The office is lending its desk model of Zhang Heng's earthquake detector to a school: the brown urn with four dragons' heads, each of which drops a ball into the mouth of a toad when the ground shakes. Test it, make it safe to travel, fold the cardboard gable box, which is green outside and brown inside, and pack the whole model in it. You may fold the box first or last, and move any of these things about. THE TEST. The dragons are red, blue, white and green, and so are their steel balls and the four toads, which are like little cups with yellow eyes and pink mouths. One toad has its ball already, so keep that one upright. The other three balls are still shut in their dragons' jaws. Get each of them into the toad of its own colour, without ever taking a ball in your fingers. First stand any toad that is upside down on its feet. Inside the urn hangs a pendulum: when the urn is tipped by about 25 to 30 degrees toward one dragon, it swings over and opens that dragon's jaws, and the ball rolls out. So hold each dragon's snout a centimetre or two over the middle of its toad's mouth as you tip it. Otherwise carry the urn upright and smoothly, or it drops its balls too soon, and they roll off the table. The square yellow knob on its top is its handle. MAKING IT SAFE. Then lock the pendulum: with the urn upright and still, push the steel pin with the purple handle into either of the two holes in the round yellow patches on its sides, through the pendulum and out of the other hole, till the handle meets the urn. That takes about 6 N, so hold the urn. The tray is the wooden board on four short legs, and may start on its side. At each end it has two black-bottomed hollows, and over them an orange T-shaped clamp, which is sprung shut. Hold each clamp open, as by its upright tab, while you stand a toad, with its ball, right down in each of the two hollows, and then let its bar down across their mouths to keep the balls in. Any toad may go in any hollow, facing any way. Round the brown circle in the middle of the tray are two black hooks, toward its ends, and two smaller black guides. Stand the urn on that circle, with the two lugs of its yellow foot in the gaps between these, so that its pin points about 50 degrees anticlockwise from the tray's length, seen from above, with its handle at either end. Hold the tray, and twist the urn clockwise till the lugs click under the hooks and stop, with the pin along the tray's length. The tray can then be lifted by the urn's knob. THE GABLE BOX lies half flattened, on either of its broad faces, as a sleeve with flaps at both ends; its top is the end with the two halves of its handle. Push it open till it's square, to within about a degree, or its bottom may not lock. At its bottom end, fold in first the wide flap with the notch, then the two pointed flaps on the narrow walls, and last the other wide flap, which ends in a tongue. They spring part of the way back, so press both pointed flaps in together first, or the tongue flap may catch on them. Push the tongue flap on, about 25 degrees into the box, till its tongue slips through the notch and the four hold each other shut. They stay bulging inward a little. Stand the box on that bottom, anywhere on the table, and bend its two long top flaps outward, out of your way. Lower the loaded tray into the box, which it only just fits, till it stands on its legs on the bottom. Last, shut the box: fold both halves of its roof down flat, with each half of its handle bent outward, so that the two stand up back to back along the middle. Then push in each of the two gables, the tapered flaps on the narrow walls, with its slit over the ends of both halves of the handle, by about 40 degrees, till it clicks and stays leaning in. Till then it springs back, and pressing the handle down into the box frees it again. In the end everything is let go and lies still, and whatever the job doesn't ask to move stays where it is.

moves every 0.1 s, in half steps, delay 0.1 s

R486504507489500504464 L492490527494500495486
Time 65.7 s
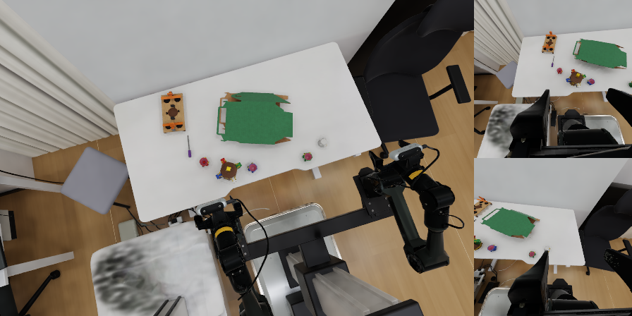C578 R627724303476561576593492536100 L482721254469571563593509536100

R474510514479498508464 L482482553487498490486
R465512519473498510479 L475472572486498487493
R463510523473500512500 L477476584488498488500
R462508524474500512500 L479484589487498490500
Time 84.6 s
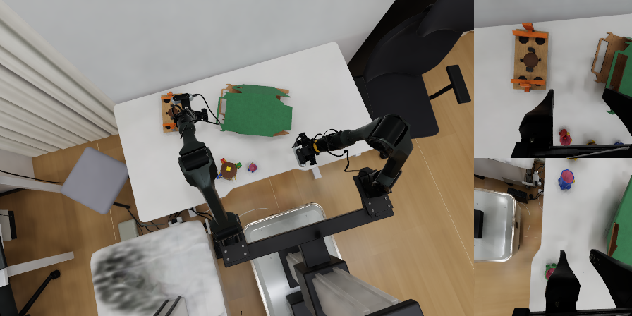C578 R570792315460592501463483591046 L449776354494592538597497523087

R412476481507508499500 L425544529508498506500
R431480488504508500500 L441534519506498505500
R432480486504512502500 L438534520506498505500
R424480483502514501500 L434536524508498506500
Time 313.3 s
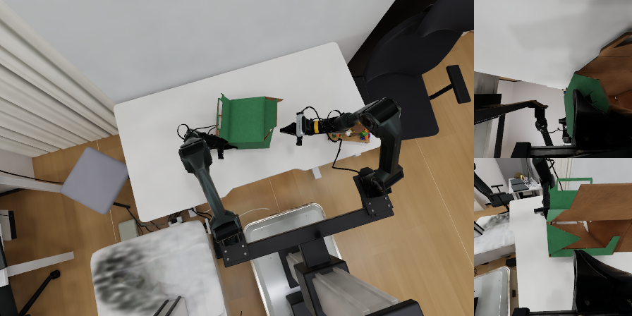C578 R549779335412548501503503600000 L497801324581558491507505600003

R528490583
R530496584
R529504580
R527510581
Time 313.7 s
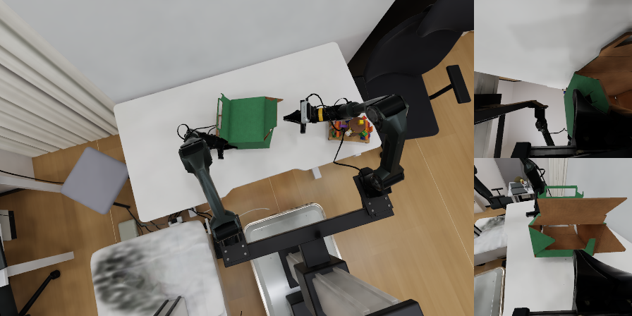C578 R552775348411546501502502600000 L497801324581558491507505600003

R525512584498500495500
R520512580
R515514582498502495500
R509514586
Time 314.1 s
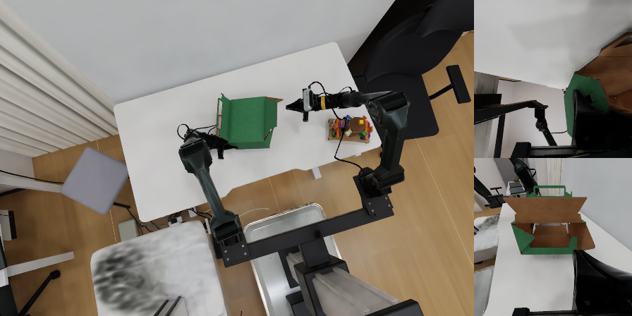C578 R555774361411546501502502600000 L497801324581558491507505600003

R507514576
R498518561
R487522547
R472528531
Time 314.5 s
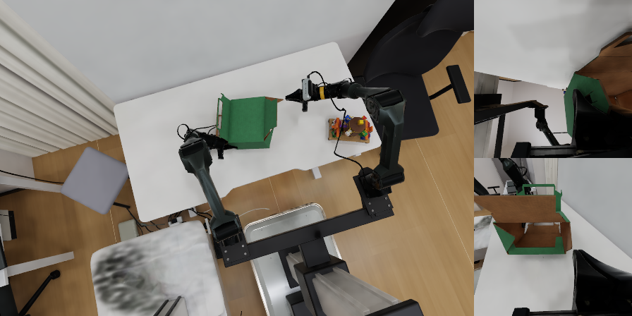C578 R555775372412547501502502600000 L497801324581558491507505600003

R463532518
R458536509
R457534507
R467528496
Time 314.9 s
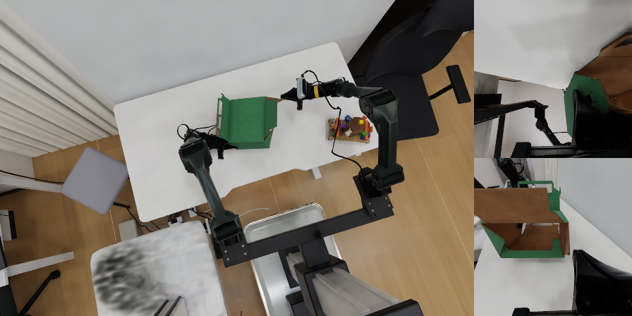C578 R549779374412547499501503600000 L497801324581558491507505600003

R477520483499506497500
R485518471499506497500
R489516462
R482512463
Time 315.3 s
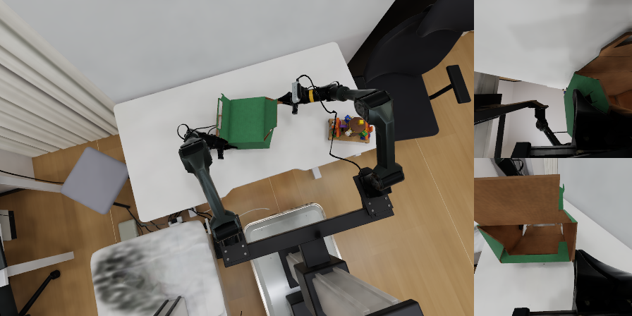C578 R546782369412547500502505600000 L497801324581558491508505600003

R474510466
R467512472
R463514476
R457516484
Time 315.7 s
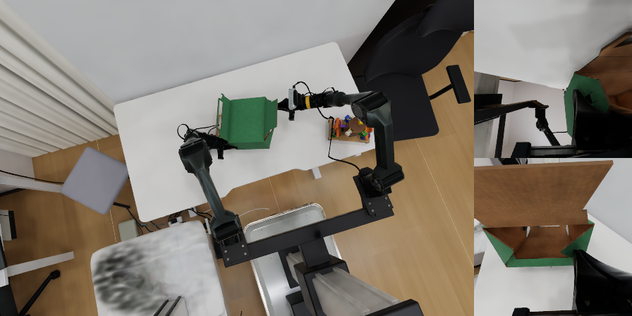C578 R542783363412547500503505600000 L497801323581558491508505600003

R454520490
R467518496
R480514500
R519498502
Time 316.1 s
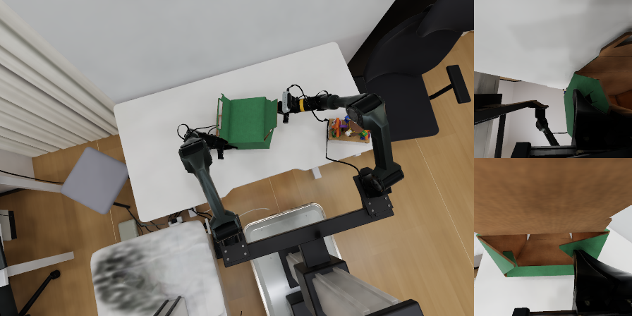C578 R536784361412548501503504600000 L497801323581558491508505600003

R547484502
R548482500
R558472494502500501540
R560466484503500503540
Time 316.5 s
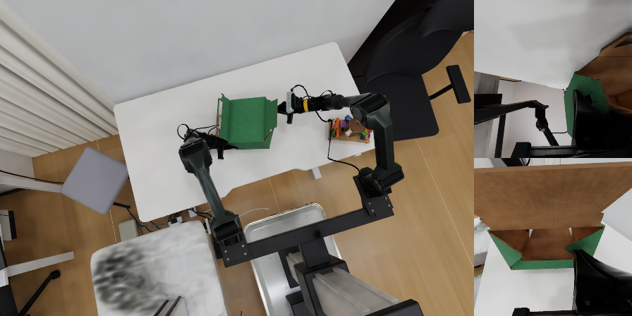C578 R541783360413548501503505600006 L497801323581558491508505600003

R554468463503500503540
R542474458503498503540
R528480458503500503540
R517486477503500503537
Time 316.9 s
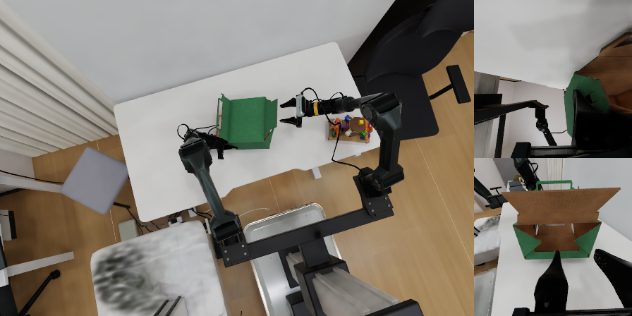C578 R549778353412547500502505600071 L497801323581558491508505600003

R514488484503502503521
R515490487501502503507
R515490487
R511490490
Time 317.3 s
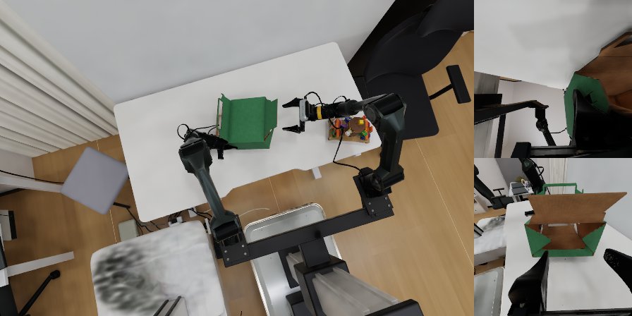C578 R552776348411546499501504600099 L497801323581558491508505600003

R510492492
R510492492
R510492492
R510492493
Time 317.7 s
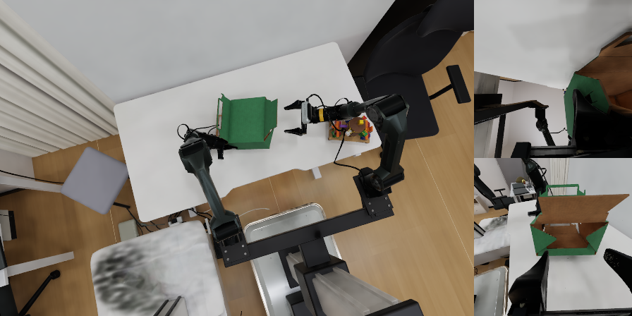C578 R553775345411546499501505600099 L497801323581558491508505600003

R507494499
R505496503
R504496506
R503498508
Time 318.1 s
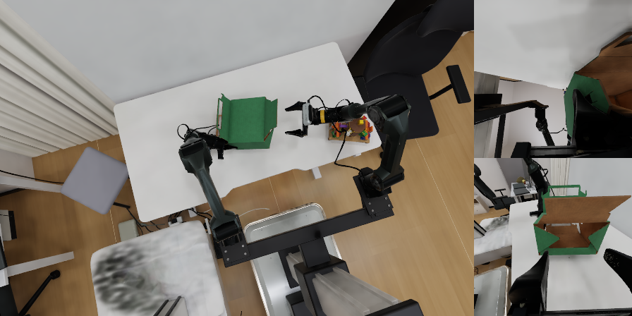C578 R554774344411546499501504600099 L497801323581558491508505600003

R503498508
R503498508
R504498506
R502498505
hold
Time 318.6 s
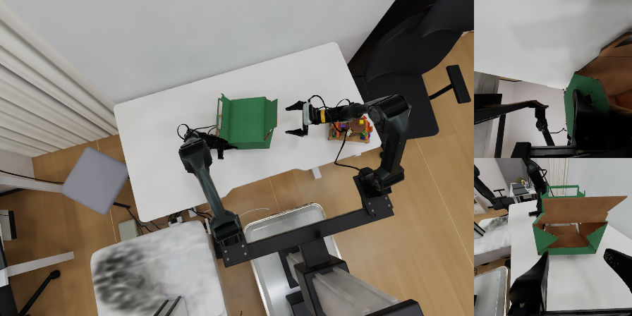C578 R554774345411546500502504600099 L497801323581558491508505600003

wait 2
R476512504501502503500
R453524507
R439532509
R434540505
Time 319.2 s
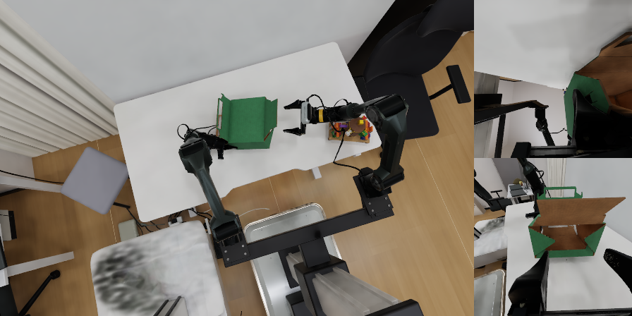C578 R550775346410544502504503600099 L497801323581558491508505600003

R446540502
R458538500
R465534499
R465532499
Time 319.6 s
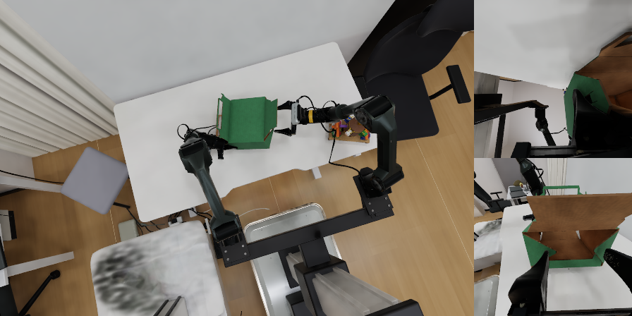C578 R542779347410543502504503600099 L497801323581558491508505600003

R465532499
R466534498
R467534496
R469536497
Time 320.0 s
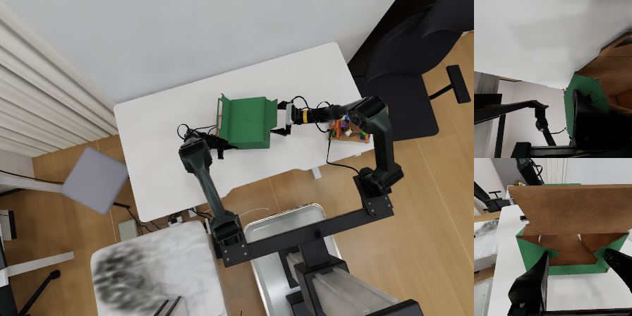C578 R537781348410543503504502600099 L497801323581558491508505600003

R469536495
R469536495
R478530494498500495500
R488526492498500495500
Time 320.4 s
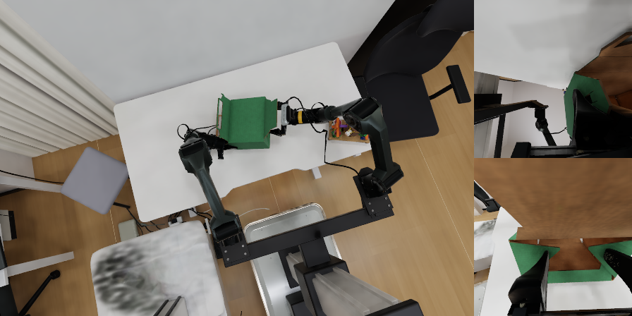C578 R532784348409542503504502600099 L497801324581558491507505600003

R519512491496500494500
R544500490496498494500
R564490485497498492460
R573474490499498493460
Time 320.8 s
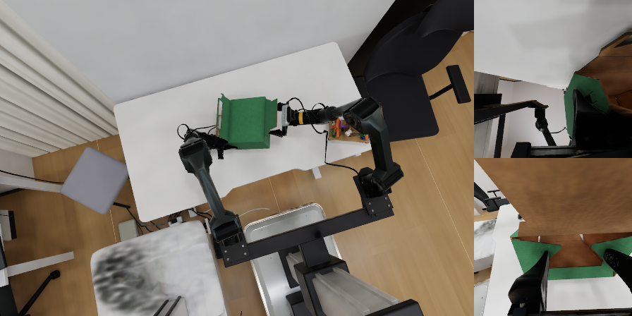C578 R536784347410544503505503600092 L497801324581558491507505600003

R570462491500498491460
R567456489501496489465
R567456489499498484479
R569460490496498480493
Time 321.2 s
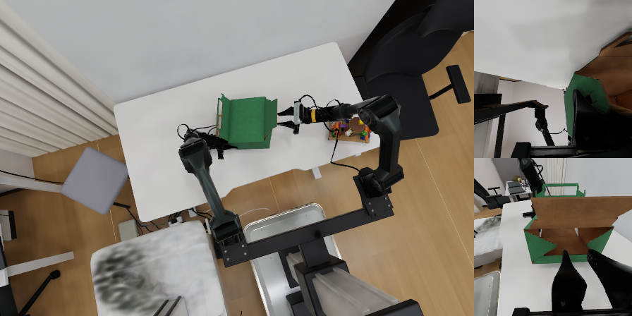C578 R547776347412547503504502600034 L497801324581558491507505600003

R548480491497500483500
R528498493497500488500
R511510494497500492500
R508512497496500494500
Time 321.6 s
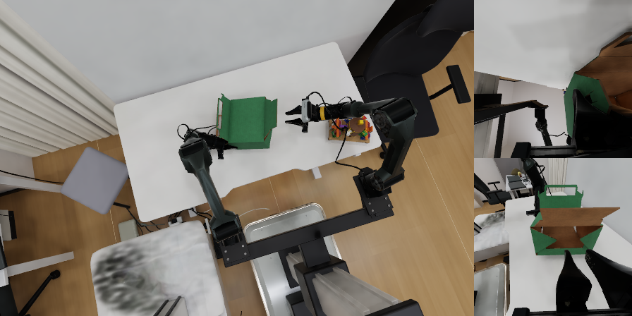C578 R554771346414552502503502600030 L497801324581558491507505600003

R505510498
R505510498
R504508500
R502504501
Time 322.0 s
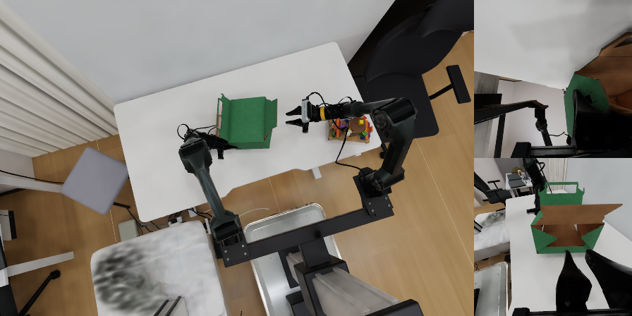C578 R554771346415553501503503600030 L497801324581558491507505600003

hold
hold
hold
hold
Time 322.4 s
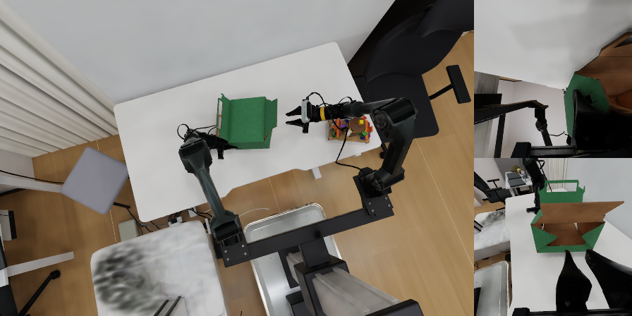C578 R555772346416554501503503600030 L497801324581558491507505600003

R522494501501500498500 L503500499501500507499
R542488500500500496500 L507502499502500514499
R558484498499500493500 L509502500502500521499
R562484494499500493500 L508504502502500525499
R554486492499498493500 L505504503502500525499
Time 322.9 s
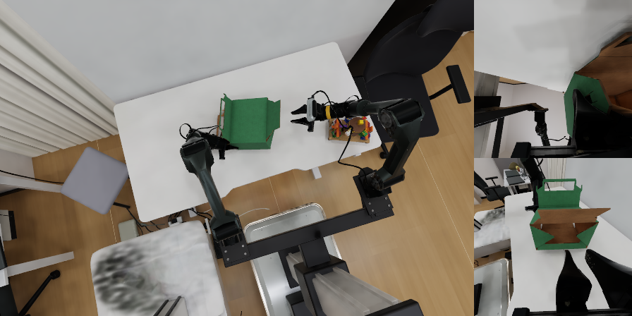C578 R561770347417556502504503600030 L498801323578562491507505600003

R544486491499498493500 L504504502501500527499
R519486491496498494500 L504504502501500527499
R502488492496498494500 L504504502503498528499
R480492495 L502504501502498525499
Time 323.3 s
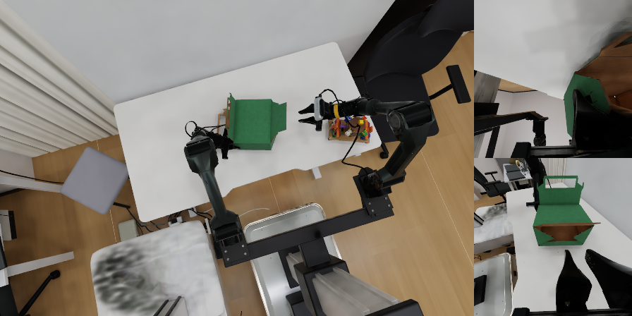C578 R568767346419559501503503600030 L500801323569572491507505600003

R469492501 L499504502502500521499
R462492502 L497504501501500516499
R472492503 L497504501501500512499
R477494503501500498500 L495502502502500510499
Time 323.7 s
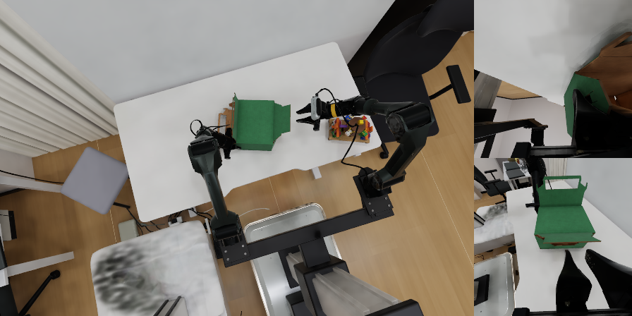C578 R565766346421561500503504600030 L501801323562578492506506600003

R477494503 L495502502501500507499
R476494504 L495502502501500507499
R475494502 L495502502500500509499
R475492502 L495502502500500509499
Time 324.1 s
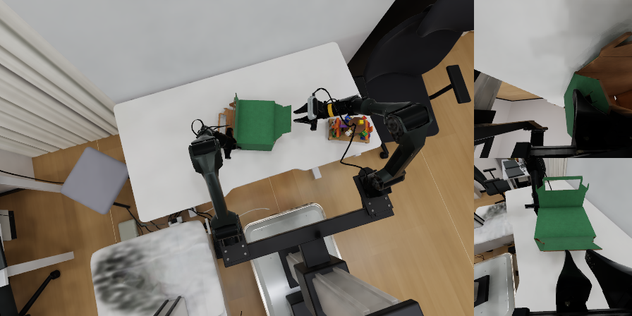C578 R562766346421562500503504600030 L501801323561579492506506600003

R476494504 L497502503501498507499
R480494504 L497502501
R488496503 L496502500
R490498502
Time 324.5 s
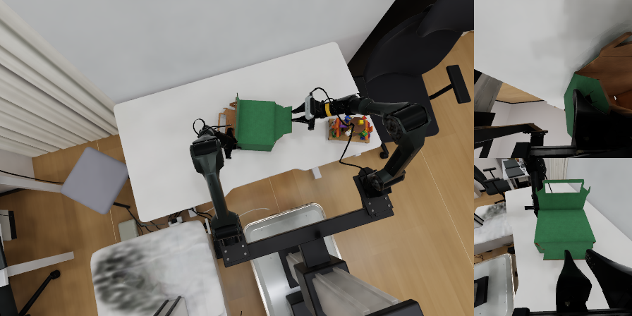C578 R560766346422562500503504600030 L501801323558581492506506600003

R493498501
R493498501
R493498501
R493500501
R495500502
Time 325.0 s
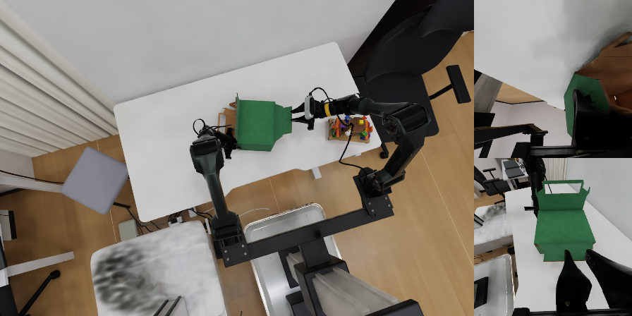C578 R559765346421562500503504600030 L501801323558581492506506600003

hold
hold
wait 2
R488520497499502497500
R477538494500502496500
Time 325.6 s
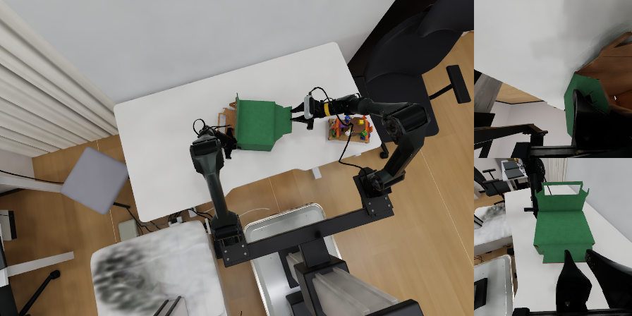C578 R558765346421561501504504600030 L501801323558581492506506600003

R478550494
R486552496
R503550499
R515548500
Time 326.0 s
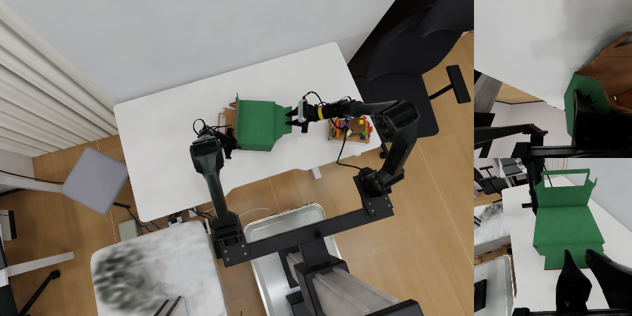C578 R555773345422563501505505600030 L501801323558581492506506600003

R523546497
R528548496500500504500
R523548493498500508500
R516548494499498511500
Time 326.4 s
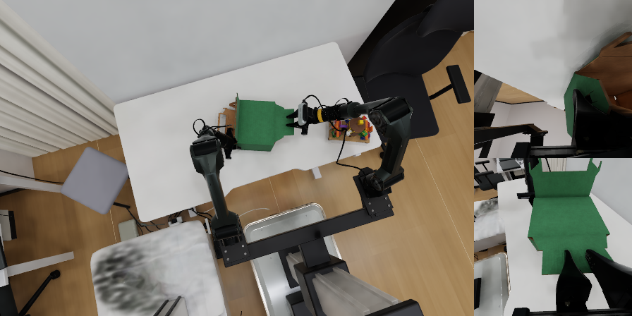C578 R558781346423563502505503600030 L501801323558581492506506600003

R507548494500498513500
R501546494500498513500
R493540497501500512500
R488534501501500512500
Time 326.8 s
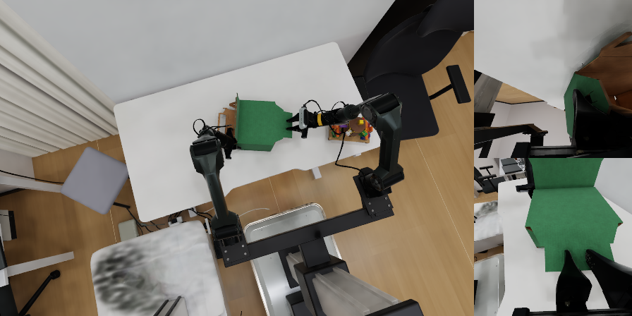C578 R559790344420559501504505600030 L501801323558581492506506600003

R481528502501500512500
R475526502503498512500
R471522500503498512500
R466522498503498512500
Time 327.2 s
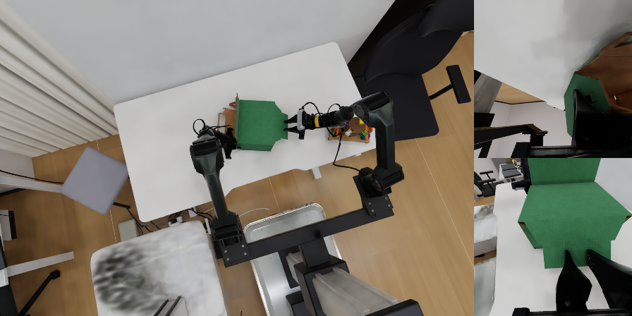C578 R556796346417556502505505600030 L501801323558581492505505600003

R463518498501498512500
R461516499503498512500
R459510499502498514500
R457504498502498514500
